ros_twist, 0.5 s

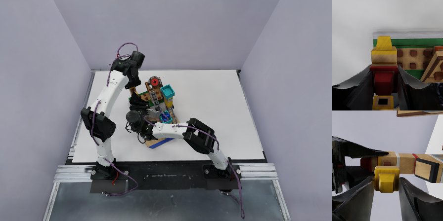R 342 162 228, 100 -8 -1, -1 -2 -100, 31. L 412 190 241, 53 27 -80, 44 -90 -1, 31. Camera -173 14 950, 51 -2 -86, -1 -100 1

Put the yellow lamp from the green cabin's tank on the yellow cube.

right_twist: {linear: {x: 0.024, y: 0.010, z: 0.000}, angular: {x: 0.01, y: 0.00, z: -0.03}}
right_gripper: {position: 0.017}
left_twist: {linear: {x: 0.000, y: 0.000, z: 0.000}, angular: {x: 0.00, y: 0.00, z: 0.00}}
left_gripper: {position: 0.018}
